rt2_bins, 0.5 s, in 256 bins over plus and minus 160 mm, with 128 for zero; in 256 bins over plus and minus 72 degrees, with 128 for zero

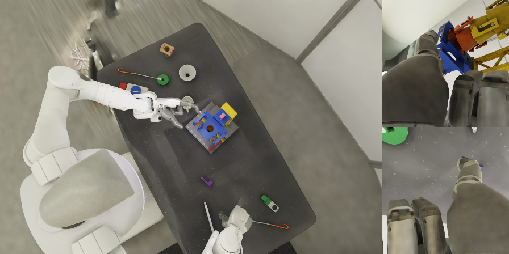R 448 -324 124, -4 4 -100, -100 3 4, 83, tips -59 -51 198, -59 -148 197, -23 -77 97, -4 -81 91, 15 -88 82. L 476 100 213, 23 -97 -5, 97 23 -9, 83, tips -56 52 200, -55 150 198, -21 75 100, -1 76 94, 18 83 84. Camera 385 -87 1322, 8 14 -99, 87 -50 0

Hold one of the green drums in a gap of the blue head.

0 130 109 113 120 128 125 37 128 128 128 128 128 128 128 128 128 128 128 128 128 128 128 128 128 128 128 128 128 34 128 128 128 128 128 128 128 128 128 128 128 128 128 128 128
